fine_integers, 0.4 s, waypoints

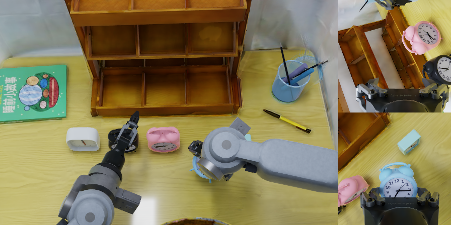R 400 -88 77, 25 2 -97, -63 -76 -18, 85. L 468 112 179, 88 -24 -41, -30 41 -86, 101. Camera -1 20 1167, 45 0 -89, -1 -100 0
40008,-8844,7714,-28273,10493,-3574,8462,46841,11206,17920,-10105,18767,-9437,10117

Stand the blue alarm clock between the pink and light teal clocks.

43210,-8604,9166,-27497,7074,-10333,4396,46845,11203,17930,-10108,18757,-9441,10175
